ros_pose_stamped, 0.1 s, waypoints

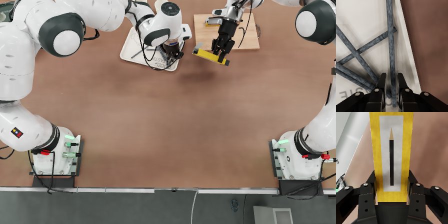R 385 -187 112, -82 29 -49, 57 44 -70, 45. L 448 26 26, 6 -2 -100, -51 -86 -2, 19. Camera -222 21 1028, 35 2 -94, 2 -100 -1
right_pose: {position: {x: 0.3845, y: -0.1871, z: 0.1123}, orientation: {x: -0.508, y: -0.697, z: 0.147, w: 0.484}}
right_gripper: {position: 0.0452}
left_pose: {position: {x: 0.4476, y: 0.0259, z: 0.0259}, orientation: {x: 0.963, y: -0.266, z: 0.030, w: 0.000}}
left_gripper: {position: 0.0189}

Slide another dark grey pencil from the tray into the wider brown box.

right_pose: {position: {x: 0.3846, y: -0.1874, z: 0.1124}, orientation: {x: -0.510, y: -0.695, z: 0.145, w: 0.486}}
right_gripper: {position: 0.0054}
left_pose: {position: {x: 0.4553, y: 0.0194, z: 0.0175}, orientation: {x: 0.969, y: -0.245, z: 0.025, w: 0.008}}
left_gripper: {position: 0.0190}
